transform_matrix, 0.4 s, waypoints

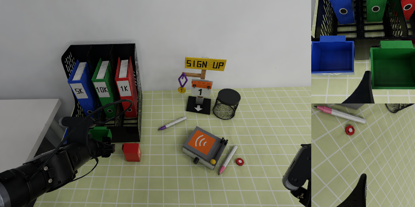R 198 -301 165, 66 -5 -75, 63 -50 59, 83. L 293 226 123, 67 0 -74, -3 -100 -3, 66. Camera 23 24 591, 67 4 -74, 0 -100 -5
right matrix: 0.406 0.633 0.659 0.198 0.865 -0.499 -0.055 -0.301 0.294 0.592 -0.750 0.165; gripper: 0.083
left matrix: 0.742 -0.025 0.670 0.293 -0.037 -0.999 0.003 0.226 0.669 -0.027 -0.742 0.123; gripper: 0.066

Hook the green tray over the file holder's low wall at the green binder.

right matrix: 0.406 0.633 0.659 0.198 0.865 -0.498 -0.055 -0.301 0.293 0.593 -0.750 0.165; gripper: 0.082
left matrix: 0.703 0.000 0.712 0.313 -0.054 -0.997 0.054 0.228 0.710 -0.077 -0.700 0.123; gripper: 0.055
